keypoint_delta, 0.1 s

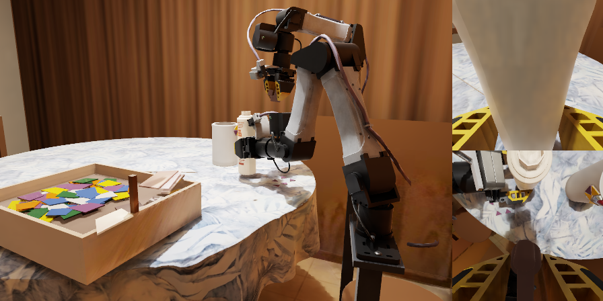R 162 72 1113, -13 99 -4, -47 -3 88, 33. L 66 225 1066, -51 13 85, 86 0 51, 56. Camera 326, 0 22 98, 100 0 0

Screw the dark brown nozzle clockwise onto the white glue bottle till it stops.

R503495502488500534512500471 L525487512492484490558484539
